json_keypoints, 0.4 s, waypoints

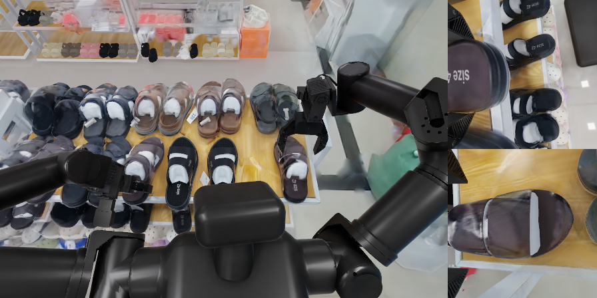R 363 -252 103, -30 3 -95, -10 -99 0, 103. L 300 318 8, 26 -4 -97, 18 98 0, 86. Camera -40 19 845, 51 -2 -86, -4 -100 0
{"right": {"points": [399.0, -255.7, 217.6, 368.9, -190.8, 103.3, 356.2, -313.1, 103.3]}, "left": {"points": [269.2, 323.0, 123.6, 309.3, 369.8, 7.8, 290.3, 265.8, 7.5]}}

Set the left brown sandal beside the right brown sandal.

{"right": {"points": [397.7, -248.0, 240.2, 379.2, -179.8, 125.4, 347.0, -298.5, 126.0]}, "left": {"points": [270.1, 320.0, 141.0, 307.1, 352.0, 25.2, 294.6, 278.2, 25.1]}}
